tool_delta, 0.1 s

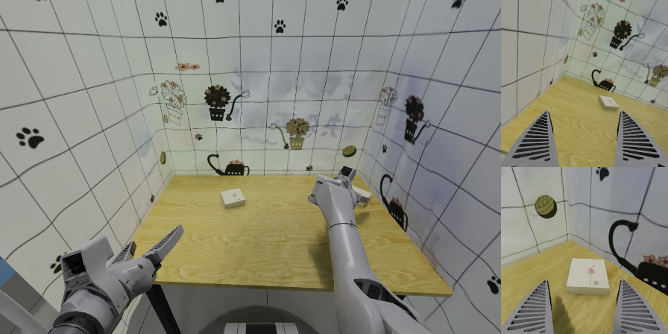R 418 535 665, 62 51 59, 71 -3 -71, 119. L -238 412 340, -1 34 94, 94 -31 13, 118. Base. Camera 596, 0 52 86, 100 1 0

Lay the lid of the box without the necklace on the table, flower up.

R499503503500499502500 L500500500
